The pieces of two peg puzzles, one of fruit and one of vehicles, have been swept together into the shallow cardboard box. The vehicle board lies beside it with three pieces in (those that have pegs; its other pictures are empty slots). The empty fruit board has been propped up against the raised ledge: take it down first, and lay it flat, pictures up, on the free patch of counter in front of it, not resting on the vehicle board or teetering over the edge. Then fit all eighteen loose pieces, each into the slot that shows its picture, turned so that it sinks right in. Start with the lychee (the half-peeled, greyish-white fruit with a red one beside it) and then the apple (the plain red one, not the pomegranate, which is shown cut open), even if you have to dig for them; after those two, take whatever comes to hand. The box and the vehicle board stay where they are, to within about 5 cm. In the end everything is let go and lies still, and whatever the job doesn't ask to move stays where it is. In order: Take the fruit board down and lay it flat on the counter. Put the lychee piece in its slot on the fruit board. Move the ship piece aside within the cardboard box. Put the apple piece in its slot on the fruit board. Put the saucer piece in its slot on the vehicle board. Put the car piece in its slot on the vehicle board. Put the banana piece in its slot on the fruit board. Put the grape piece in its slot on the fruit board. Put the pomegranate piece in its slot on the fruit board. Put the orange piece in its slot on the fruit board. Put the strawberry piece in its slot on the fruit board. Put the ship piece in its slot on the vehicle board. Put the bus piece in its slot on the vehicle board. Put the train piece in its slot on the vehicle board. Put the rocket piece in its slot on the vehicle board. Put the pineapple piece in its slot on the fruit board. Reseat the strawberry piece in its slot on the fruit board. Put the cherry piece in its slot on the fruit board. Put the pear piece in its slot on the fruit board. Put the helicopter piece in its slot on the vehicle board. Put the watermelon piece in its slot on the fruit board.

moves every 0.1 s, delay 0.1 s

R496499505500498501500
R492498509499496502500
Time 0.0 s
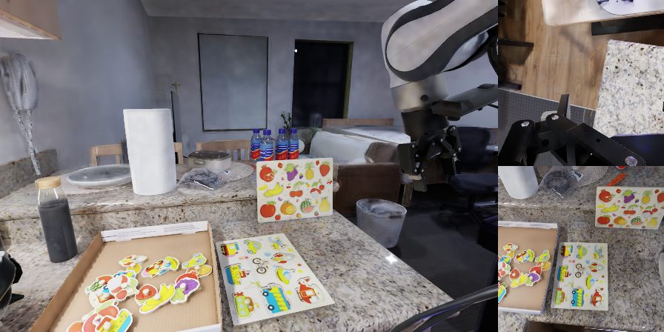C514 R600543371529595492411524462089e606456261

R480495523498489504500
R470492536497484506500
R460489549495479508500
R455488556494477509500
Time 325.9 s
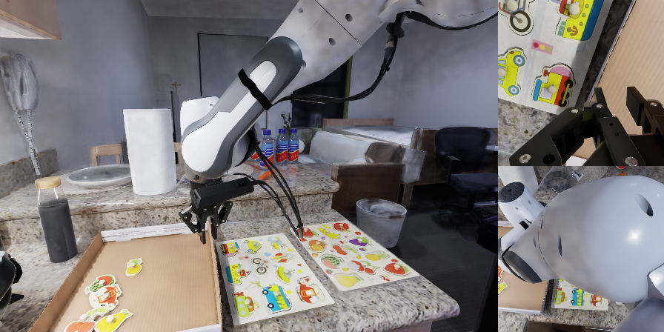C514 R471585391498599510418504442027e559464325

R412506500496483497500
R412506501496483498500
R417506503497483498500
R421505504497484498500
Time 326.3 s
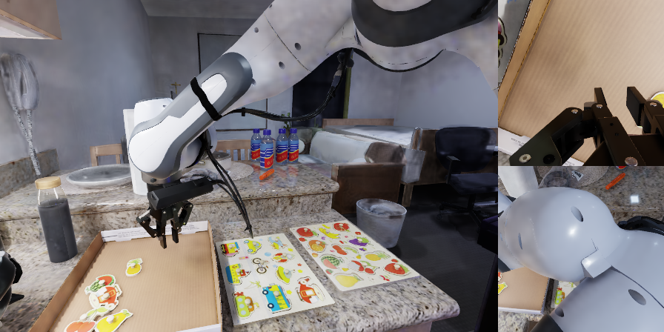C514 R447586388498600507429503430027e546476330

R433505506498486498500
R442504507498489499500
R457503507498492499500
R469501508498494499500
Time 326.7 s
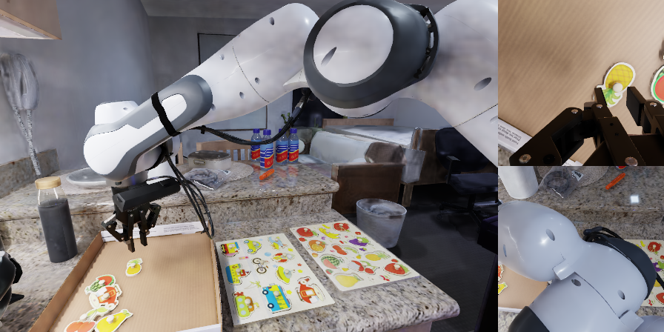C514 R428588386498600506438503421027e535491333

R481499508498495500500
R489498507499496500500
R494497506
R497496504
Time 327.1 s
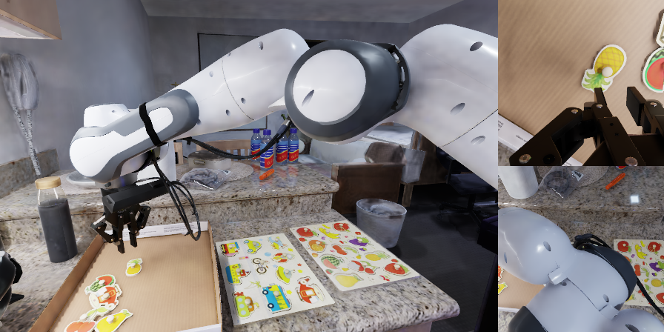C514 R423589387497600505441503420027e531499333

R498495503
R499495502
R499496502
R499498502
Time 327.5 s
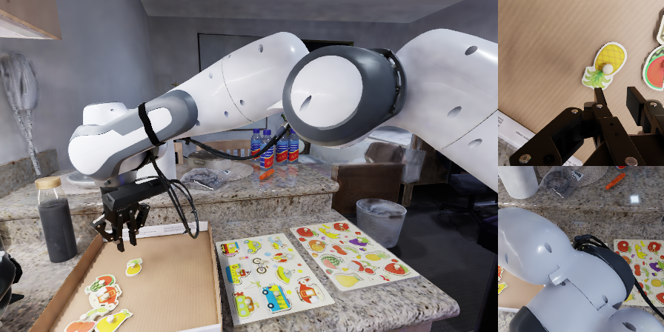C514 R422588388498600505442503419027e531501334

hold
hold
hold
hold
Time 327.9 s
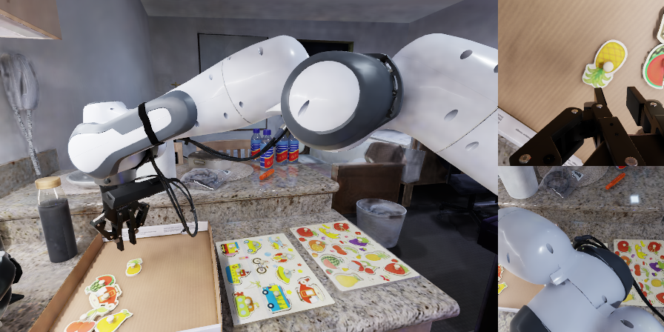C514 R422588388498600504442502418027e530502334

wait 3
R503505498499501499500
R505510497498501499500
R508521496497501498500
R510531494496501498500
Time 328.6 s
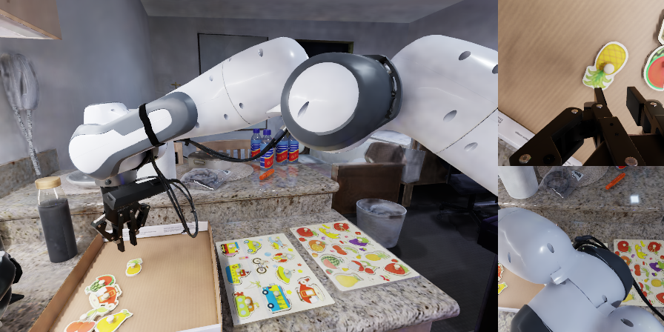C514 R423589388499600504442502418027e530503334

R509534494496500498500
R506533495497500499500
R502525496
R499517497
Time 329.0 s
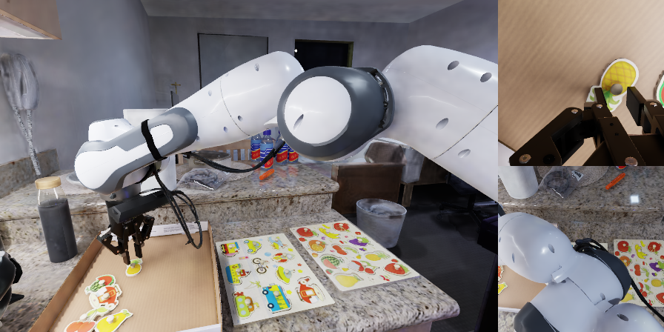C514 R426598387502600501442502418027e530506335

R497509498
R497504499
R497501499
R497501499
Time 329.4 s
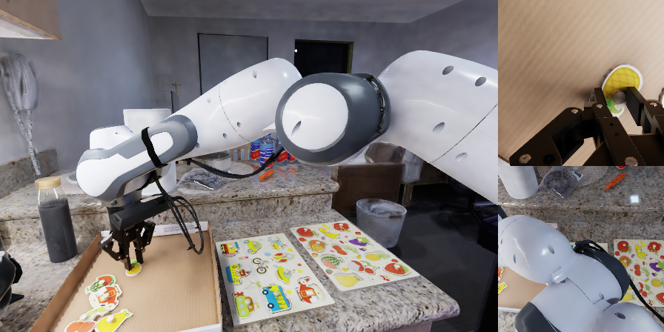C514 R426601387503600500442502418027e529507336

R497501499
R498502499
R500502498
R501501498
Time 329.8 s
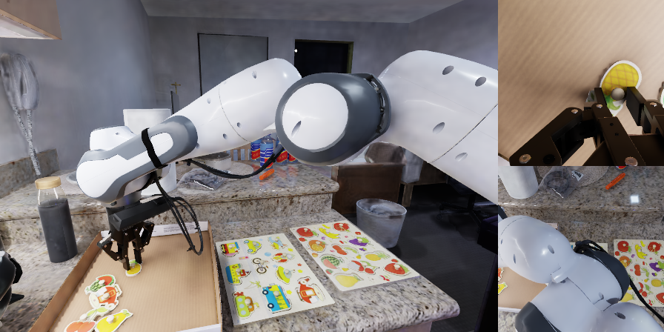C514 R425601387501600501442501418027e529507336

R502499498
R502499498
R502499498
R502499498
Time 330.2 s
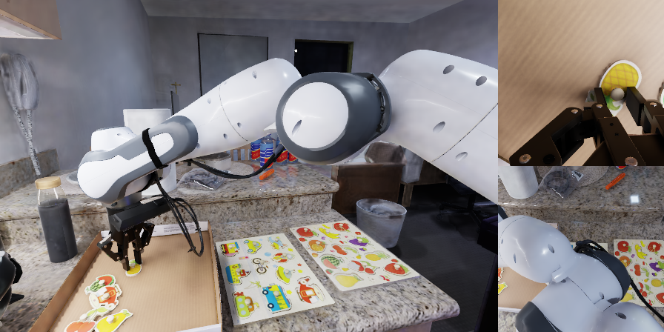C514 R425601387500600500442500418027e530507336

R502499499
hold
hold
hold
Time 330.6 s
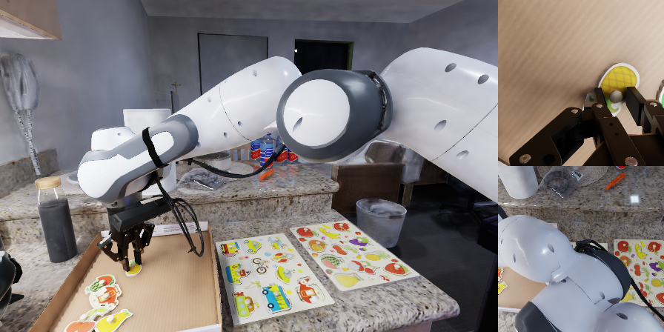C514 R425601386501600500442500418027e530506336

hold
hold
R500499501500500500473
R500499501500500500473
R500500501500500500476
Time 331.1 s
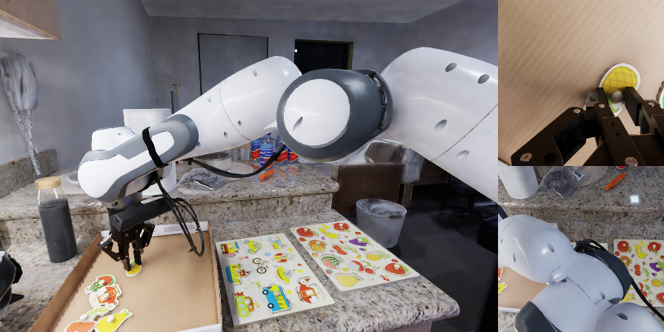C514 R425601387501600500442500418018e530506336

R500500500500500500487
R500500500500500500488
R500500500500500500488
R500500500500500500488
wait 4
R500496500
R500493500
R500482500
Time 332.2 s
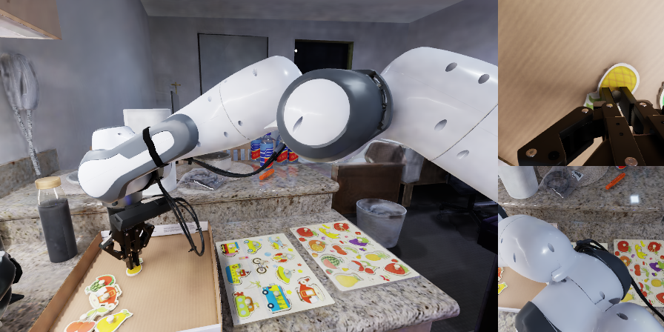C514 R425601387500600500442500418012e530506336

R500473500
R501464499
R503459498
R503465498
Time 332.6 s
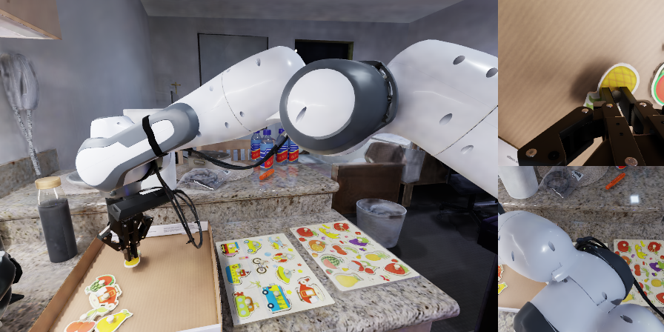C514 R424594387499600500442500418012e531503335

R502473498
R502486498
R501495498
hold
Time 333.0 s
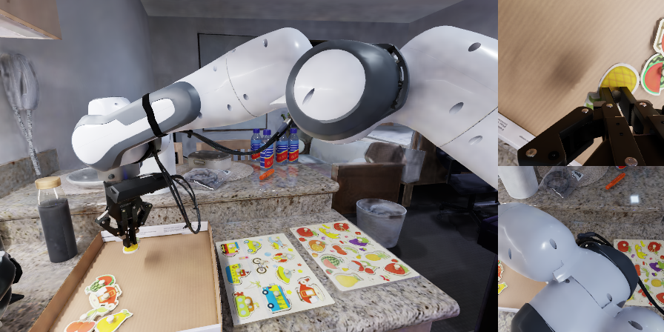C514 R425586387499600501442500418012e532499334

hold
hold
hold
hold
R498500499
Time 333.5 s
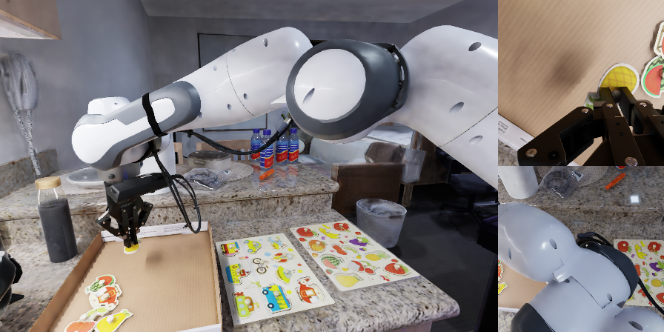C514 R426586387501600500442501418012e532499334

R497500500
R497500500
R497501501
R498502501
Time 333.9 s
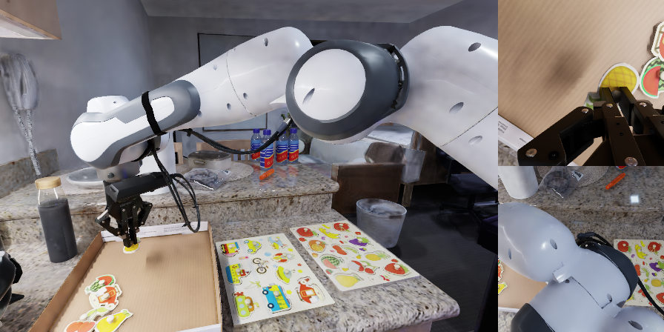C514 R425585386501600500442500418012e532499334

R498502501
R499501501
hold
hold
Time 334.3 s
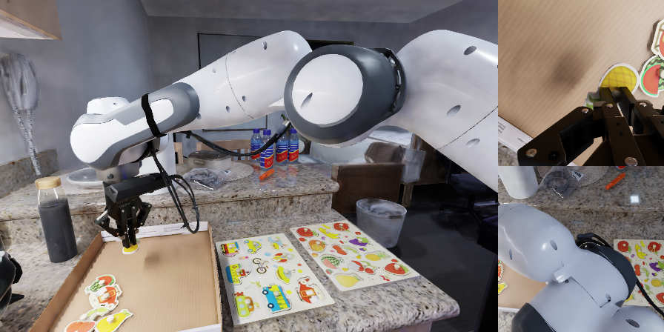C514 R425586387500600499442500418012e531500335

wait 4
R507500501500502499490
R513500501500504499490
R530500502500509499490
R547500502500514500490
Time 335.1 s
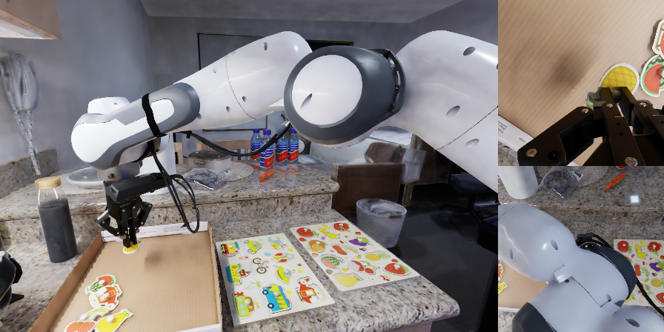C514 R426586387501600499441500419012e532499335

R565498502501519500490
R580495499501522500490
R591493496501525500490
R598493494501526500490
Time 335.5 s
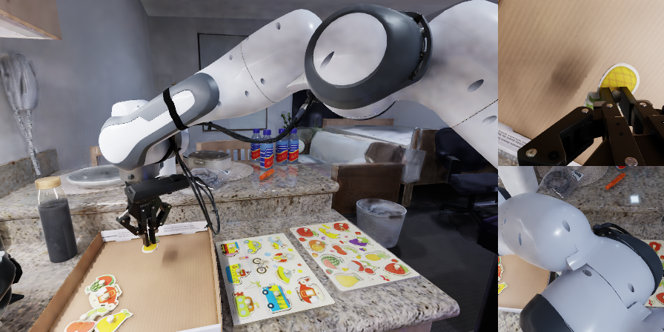C514 R438587391501600499430500429012e539488336

R601494493501527500490
R601495492501527500490
R599496492502527500490
R597497492502527501490
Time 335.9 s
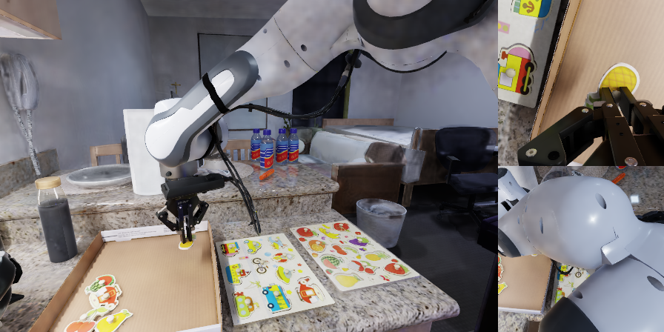C514 R462586393502600498415501447012e552472332

R596497491502527501490
R595496491502527502490
R594496492502527502490
R592496492502528502490
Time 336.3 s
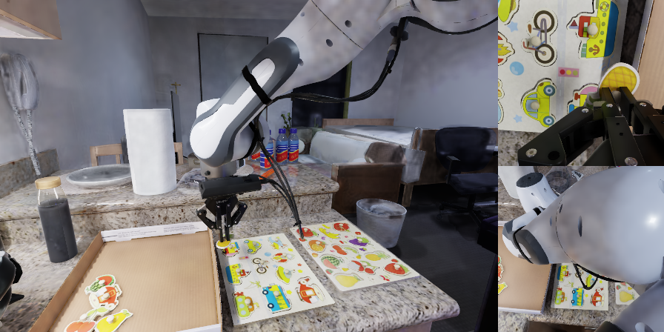C514 R487586394503600498405503469012e564462327

R591496492502528502490
R589496492502527502490
R588496491503527502490
R587496491503527502490
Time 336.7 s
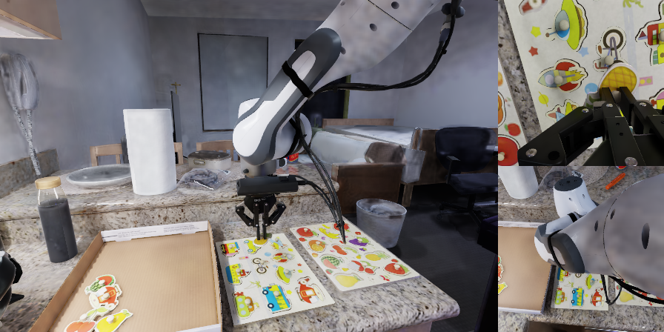C514 R512586396504600498400504492012e574456321

R586497491503528502490
R585498491503528503490
R584499491503527503490
R583500491503527503490
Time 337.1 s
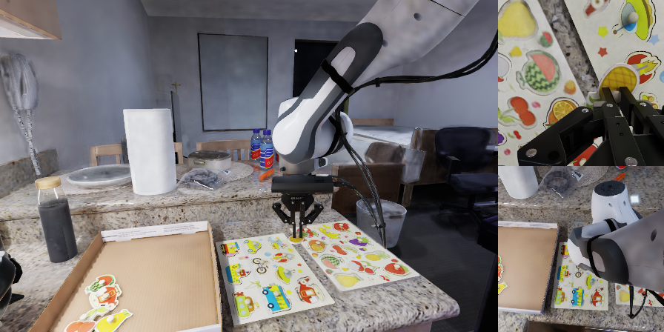C514 R536586397504600498402504517012e583452315

R582501491503527502490
R581503491503527502490
R579507491503527502490
R579510492504526501490
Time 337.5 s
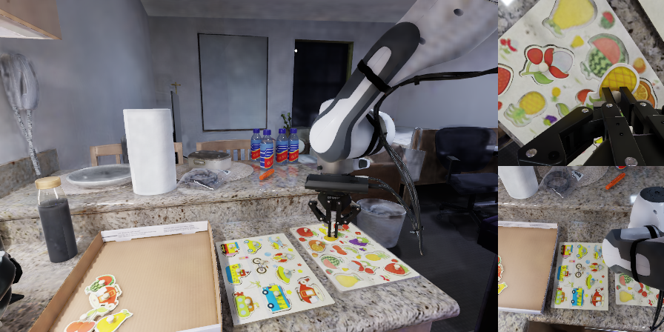C514 R561586398503600497409504541012e590450311

R572515492504524501490
R565519491504522500490
R548525491503517500490
R534530491503513500490
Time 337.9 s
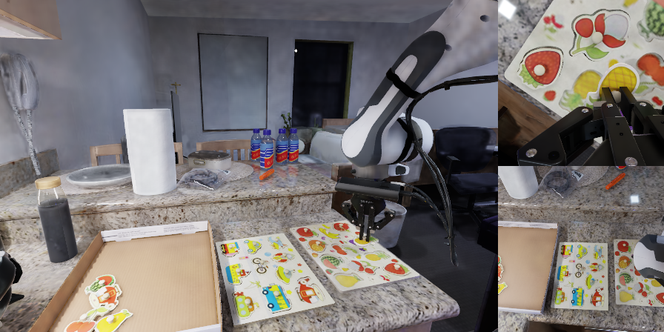C514 R582590399502600498420503559012e594450310

R519529492502509500490
R509526492501506500490
R504518492501505500490
R502511493502505501490
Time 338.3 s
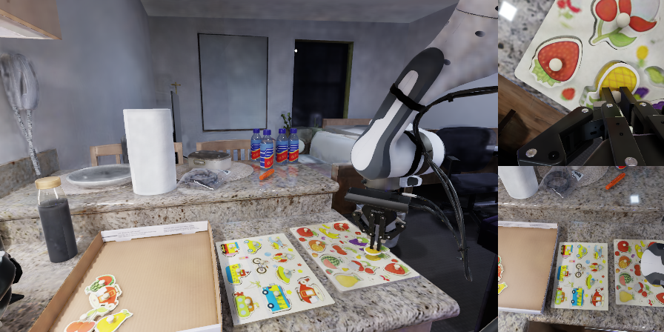C514 R588597398503600499423503563012e594450315

R501506494502505501490
R501503494502505501490
R501503493502505501490
R501503493502504501490
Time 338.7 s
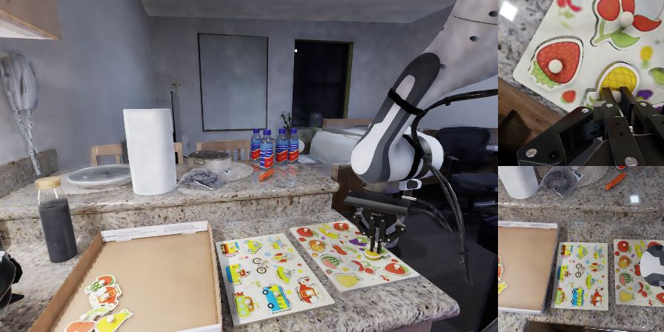C514 R589598398503600499423503564012e593451316

R501503493502503501490
R501502494
R501500495
R500498497
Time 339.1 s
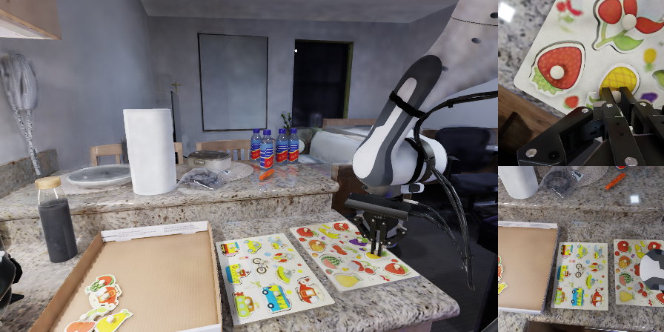C514 R589600397503600500425502566012e593451316

R499496499
R499496500
R499497500
hold
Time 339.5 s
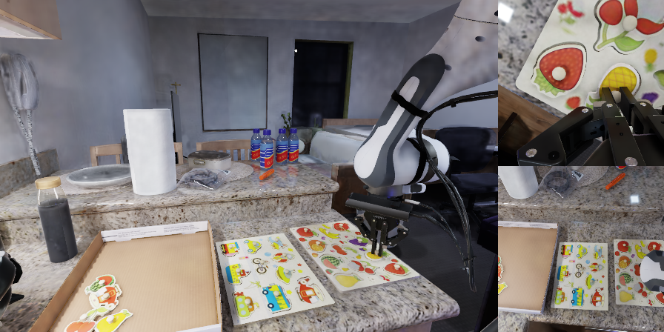C514 R589599397502600501426501567012e594451315

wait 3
R501502502
R502502505499499499490
R502502505
R501502505
R501502505
R501502505
R501502505
R501502505
R501503505
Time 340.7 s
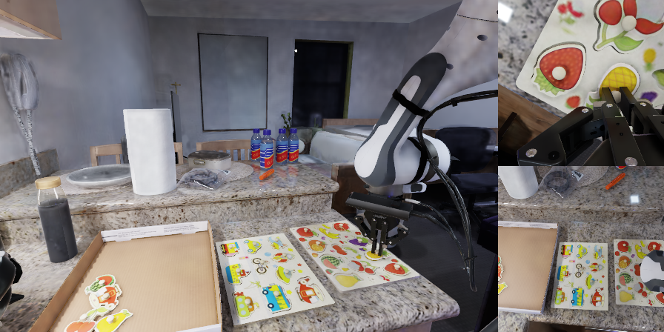C514 R589599397502600501426501567012e594450315

R501503504
R501503502
R501502501
hold
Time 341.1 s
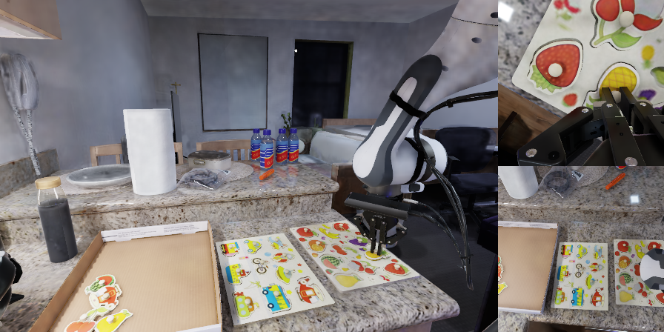C514 R589599398503600501425502567012e593451316

hold
hold
hold
hold
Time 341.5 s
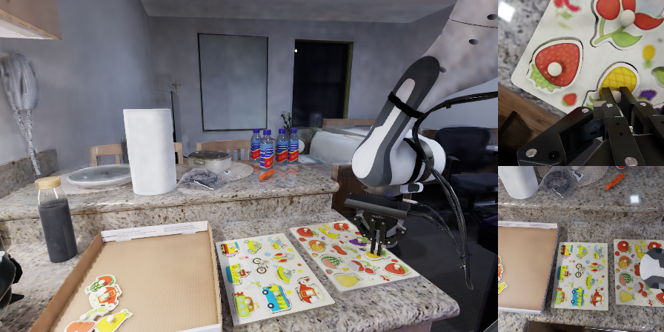C514 R589600398503600500425502566012e593451317

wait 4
R501502499
R501505499
R501505499
R500504499
R500504499
R500504499
R500504499
R500504499
R500504499
R500503500
R500503500
R500503500
R500502500
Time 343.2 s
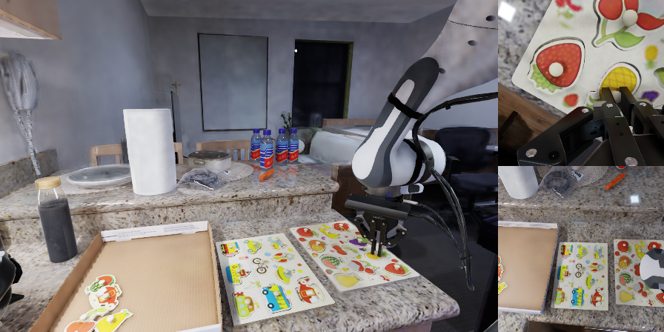C514 R589600398503600500425503566012e593451317

hold
hold
hold
R499500500500500501515
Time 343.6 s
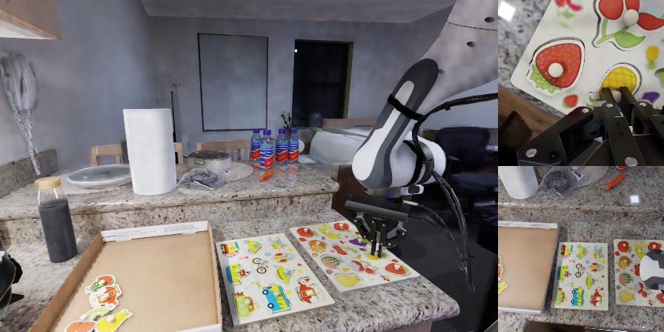C514 R589601398503600500425502566012e593451318

R500500500500500501515
R500500500500500500515
R500500500500500500506
hold
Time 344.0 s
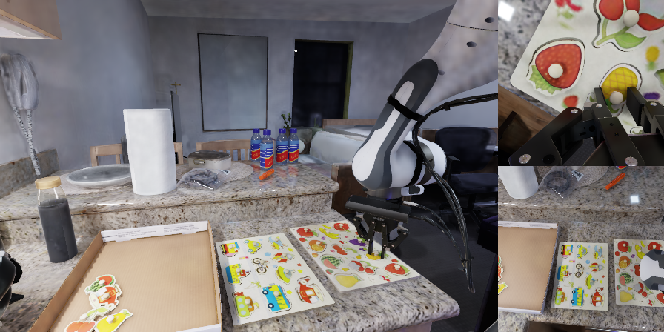C514 R589601398503600500425502566027e593451318

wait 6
R500493500
R500487500
R500475499
R501464498
R504459493
R507458489
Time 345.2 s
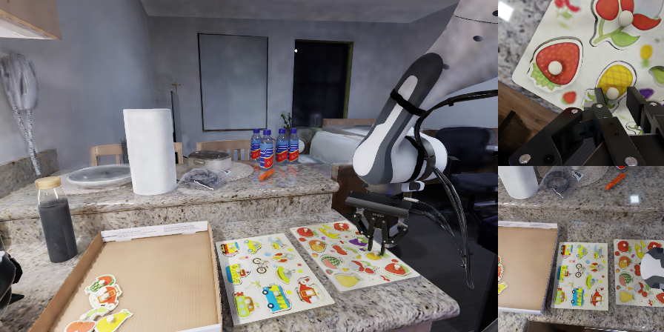C514 R589597398502600501424501566027e594450314

R511465481
R514473474499501500500
R517483467
R519490463
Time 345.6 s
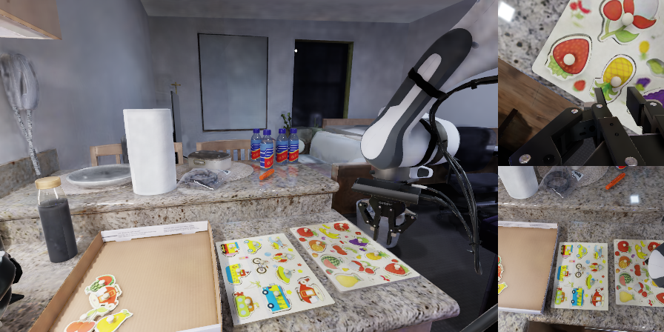C514 R591589395501600501424501565027e598449305

R516494467
R513495472
R508495482
R505494489
